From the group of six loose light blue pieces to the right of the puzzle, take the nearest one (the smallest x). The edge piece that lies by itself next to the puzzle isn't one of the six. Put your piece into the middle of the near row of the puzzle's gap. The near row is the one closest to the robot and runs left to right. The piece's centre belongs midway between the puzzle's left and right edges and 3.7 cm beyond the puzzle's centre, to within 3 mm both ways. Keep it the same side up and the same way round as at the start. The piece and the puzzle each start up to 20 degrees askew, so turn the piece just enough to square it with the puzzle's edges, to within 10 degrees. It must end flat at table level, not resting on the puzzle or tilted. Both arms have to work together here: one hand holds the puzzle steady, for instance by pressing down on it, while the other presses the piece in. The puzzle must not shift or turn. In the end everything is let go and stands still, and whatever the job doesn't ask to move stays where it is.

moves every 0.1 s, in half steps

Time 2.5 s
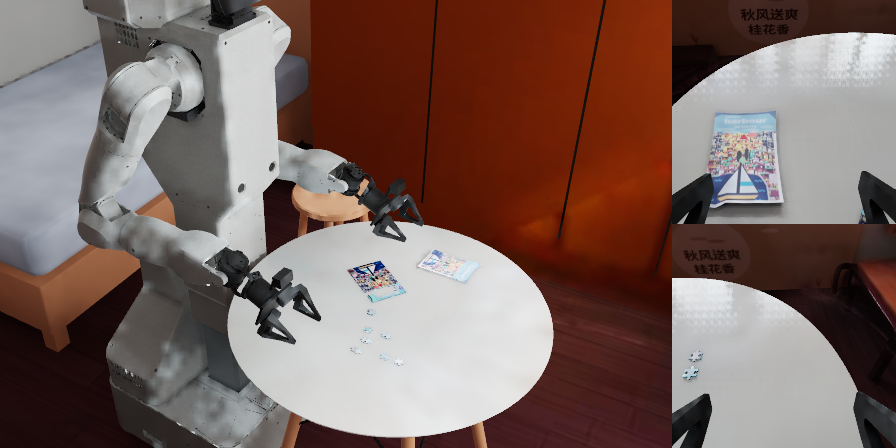C534 R483790572578534447443502418089e354781666 L548795673575539447442500418089e415781760

R506500506495492503500 L498500501500504500500
R511500509490482507500 L497498502500506500500
R516500513482470512494 L491502508503514501491
R515500512479470512494 L492504510502512499491
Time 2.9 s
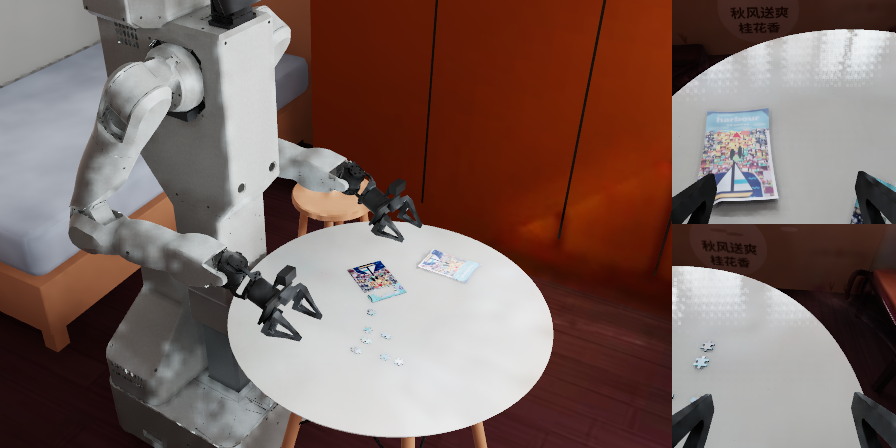C534 R485790575583535456455494411085e350781659 L547796674571540443438499422083e416780763

R521500513477466513500 L491504516504514499495
R519500511479470512500 L493500507502510499500
R522498514477466513493 L488502511503518501490
R517500511479470512493 L491502508500514500490
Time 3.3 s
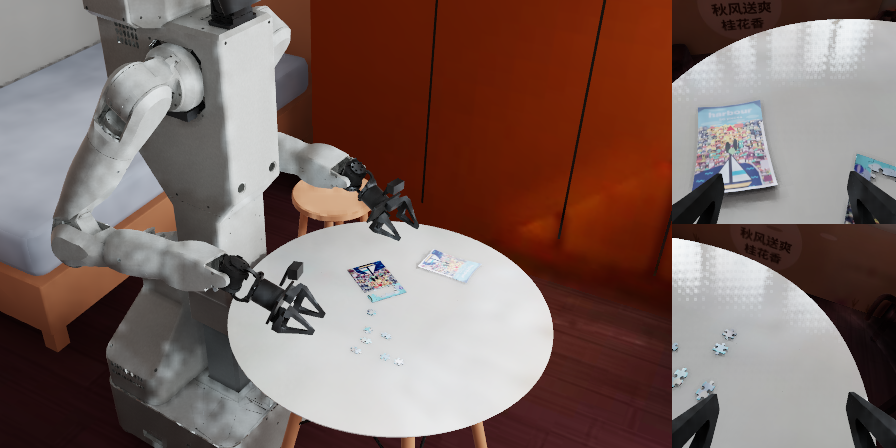C534 R489790579588536470476479405078e344780642 L544797676565542437431500428073e418779770

R521500513477466513500 L491504516504518499494
R518502509479470512500 L491502508502512499500
R523500513476464514493 L485506510503520501490
R517500508479470512493 L491502508503514501490
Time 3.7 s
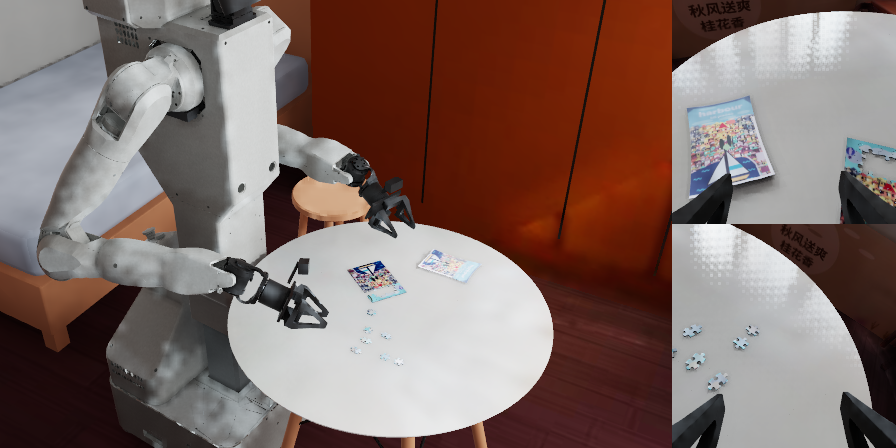C534 R493790582590540483497466406073e341778627 L543797677559543431424500435065e421777777

R521500513476464514500 L487504513504518499495
R517502508479470512500 L495502511502512499500
R522502512476464514493 L486508512503520501490
R517504508479470512493 L491504508502514499490
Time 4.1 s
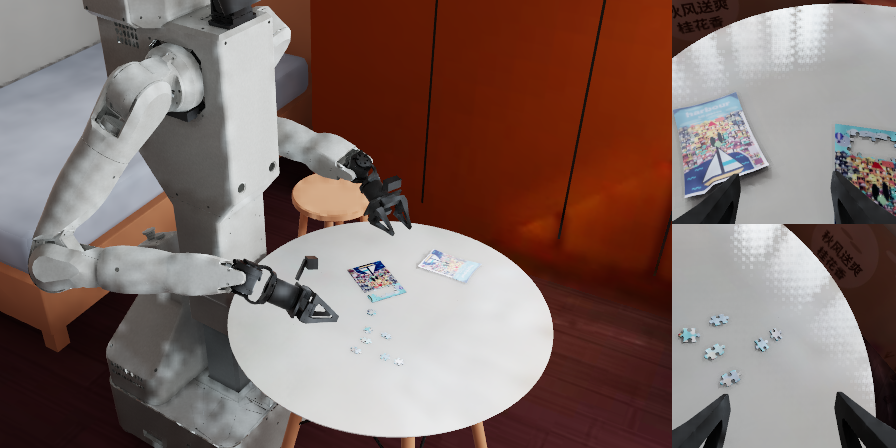C534 R497791588588548500525454415063e343773609 L540798679550544425417501445053e426774784

R523502509474464512500 L487508513504518499494
R517500503479472509500 L491504508503514501500
R521500506479468512493 L485508510503520501490
R516502502481474511493 L493504507502514499490
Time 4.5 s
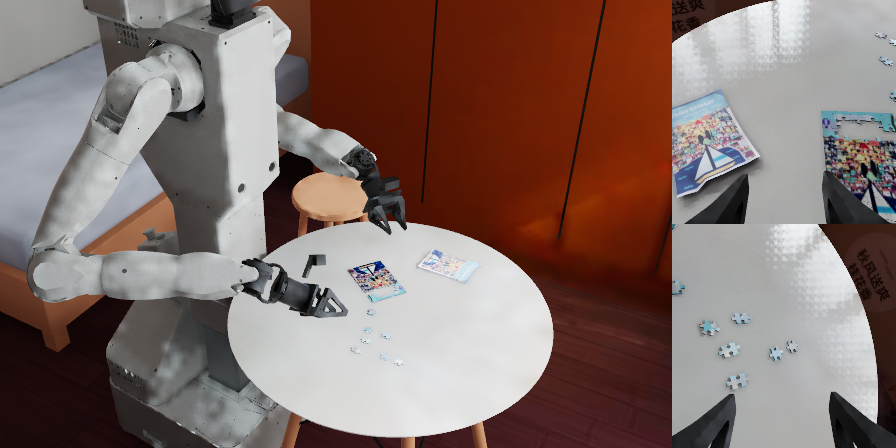C534 R501793591583555513546447429056e348769595 L538799680541545421411502455042e430771790

R522502507478468510500 L487510513504518499495
R517500503479472509500 L491506508503512501500
R520502501476470511493 L485510510503518501490
R518502502478470510493 L492504506502514499490
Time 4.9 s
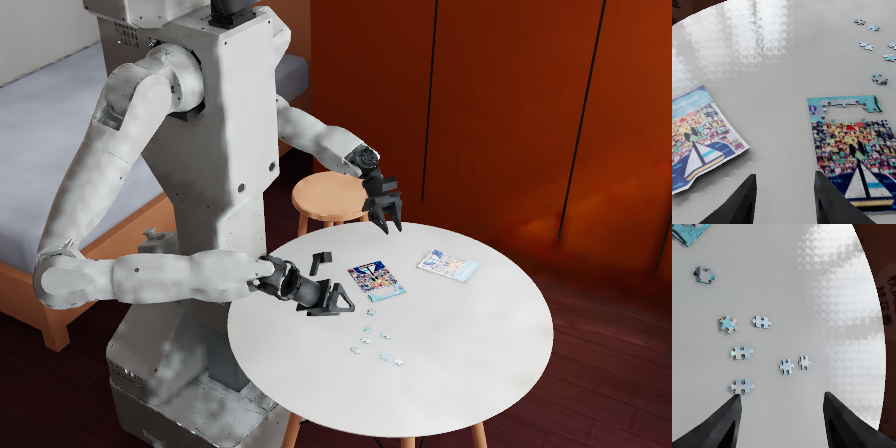C534 R504794595574563522564443449049e355766584 L535801682532547418407502464033e434768796

R522502504479468512500 L488510511503520501494
R519500499481472511500 L493506507503514501500
R524498501477470508493 L488512508504518499490
R518502502479470509493 L493506504502512499490
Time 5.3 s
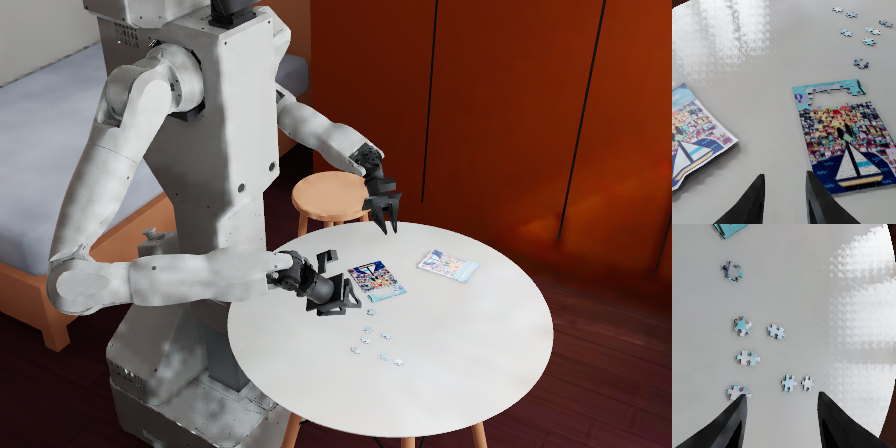C534 R508796599563572529578443473042e365764577 L533803683523549416403502474022e439766800

R522504504479468512500 L487510506503518501495
R520504501479472509500 L491506504503514501500
R530498502477468508500 L488512503503520501490
R522504507481472511500 L494506502502514499490
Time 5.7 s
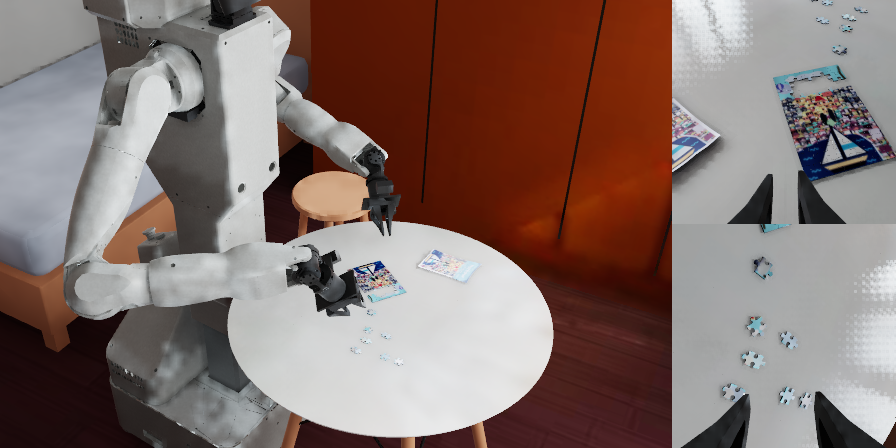C534 R510799601549581531586448499040e376762572 L530805684513551415401501485013e444764803

R526504514479466512500 L491512501503518501494
R522502507481472508500 L493506500502514499500
R531502506477466508500 L493508497502518499490
R519506507482472509500 L496506498502512499490
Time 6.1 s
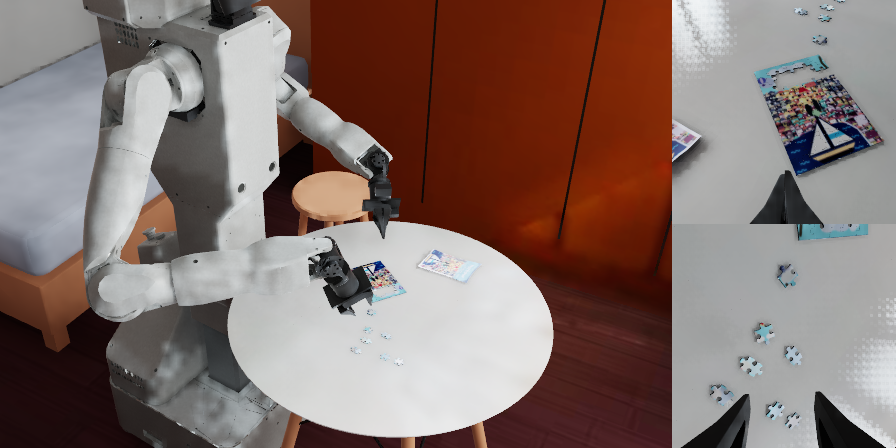C534 R513801604535589529587457526040e388762570 L529807684504552415400501495000e449762805

R527510516477462513500 L494510499503516501500
R529516519468448517500 L491512497503522501500
R540518524462440518500 L493512493503522501500
R544514526463438517500 L504508495503516498500
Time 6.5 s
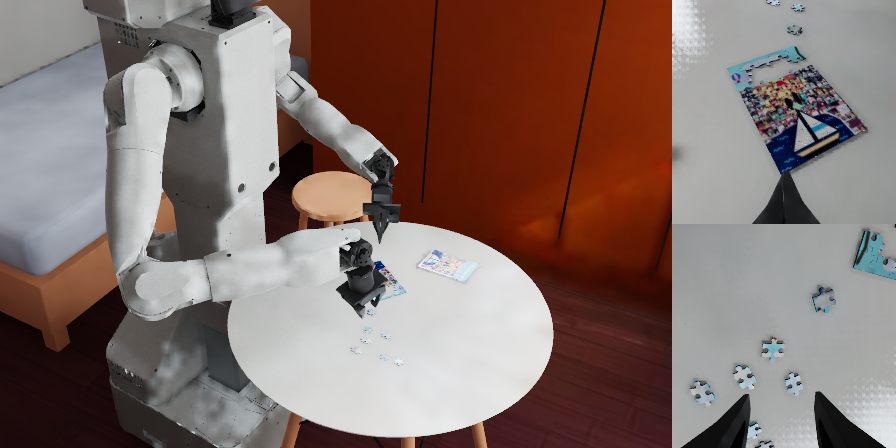C534 R517807609513598517573479564040e405761570 L526810683493553416400499508000e456761806

R540518524464440519500 L501506494502514499500
R526520517471456514500e585468494 L498504497502510499500
R518518512479470509500e561462483 L501502497501506497500
R509506492488484503500
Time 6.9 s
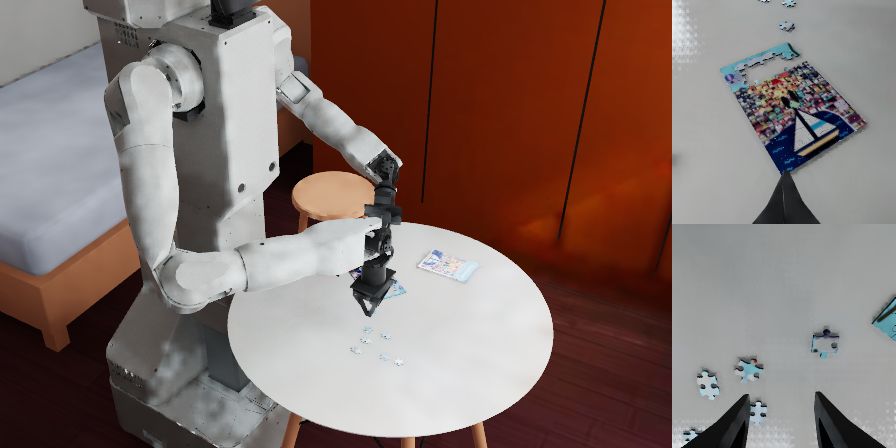C534 R520813616500600503551498586040e420757571 L526811682489554417401499513000e459761806

R509500484496498501500
R504500488e506482484
R497504492e504484485
R499498488
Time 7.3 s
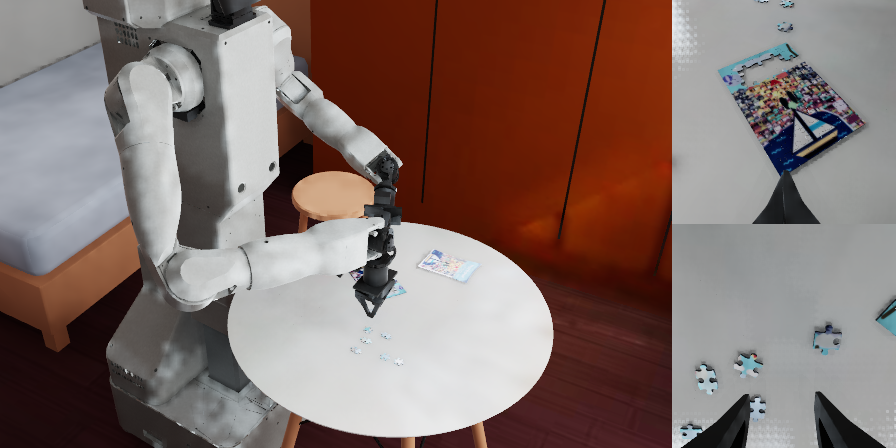C534 R520813616500600502550499586040e422754569 L526811682488554417401500514000e459761806

R503496486
R499500488
R498500489
R499500491
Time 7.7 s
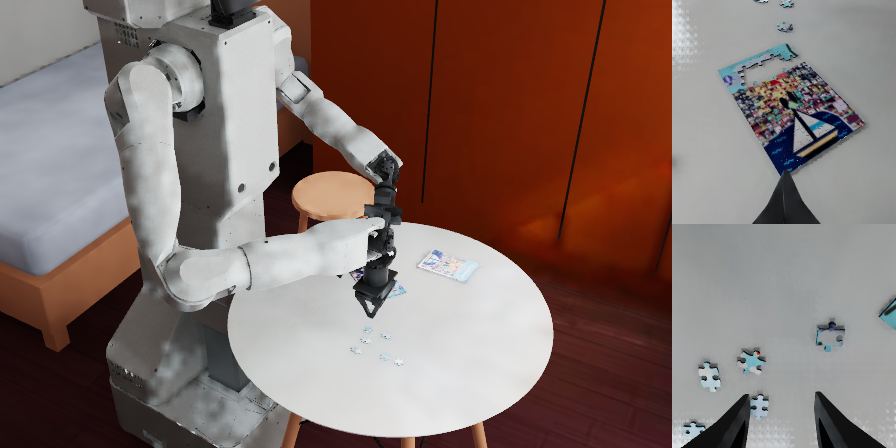C534 R520813615500600501551499586040e422754569 L526811682488554417401500514000e460761806

R500500493
hold
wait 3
R501504494500508500493
R502510489500518500493
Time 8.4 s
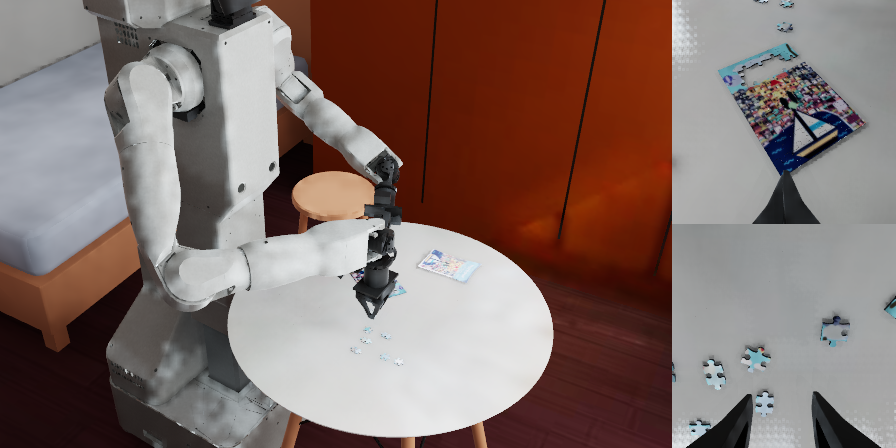C534 R521812613500600501554499584035e422754569 L526811682488554417401500514000e460761806

R502518484500528500500
R501526483498534501500e497496495
R494530487501534502500e497494492
R494522487500528500500
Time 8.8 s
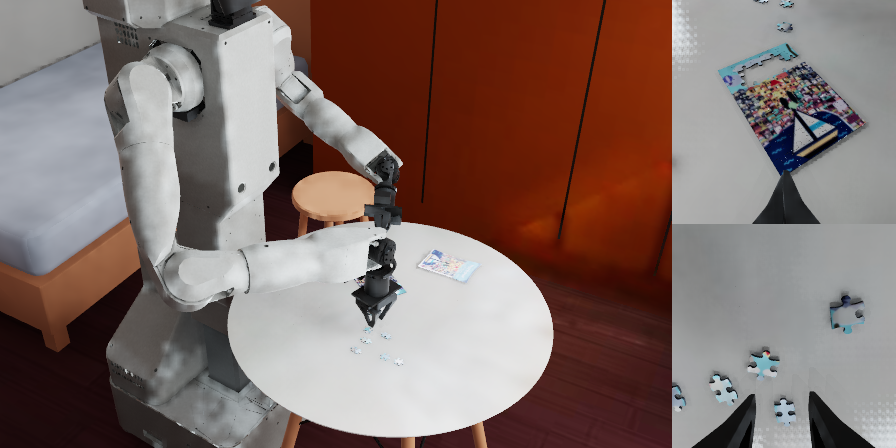C534 R521817610500600501572500569033e421754568 L526811682488554417401500514000e460761806

R498512487500522500500
R496514493500518500500
R490520499501518502500
R488520503501516502500e495498496
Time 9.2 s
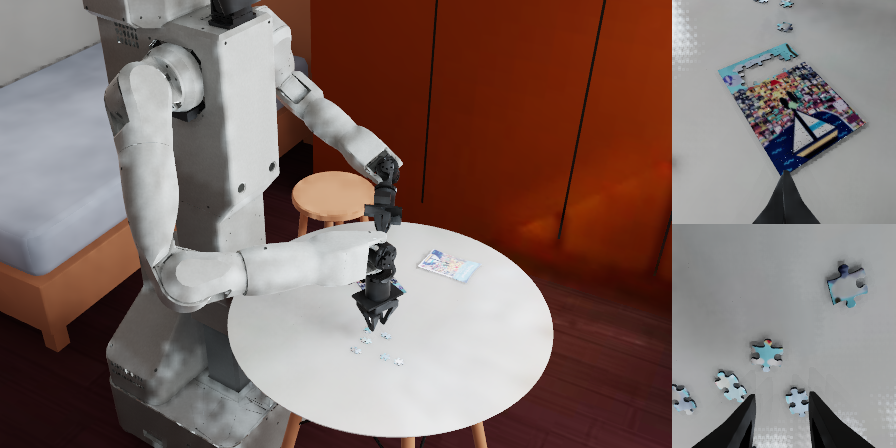C534 R521818608501600500582499558033e420755568 L526811682488554417401500514000e460761806

R487520506501514502500e497494492
R489512502500512500500
R496504501500508500500
hold
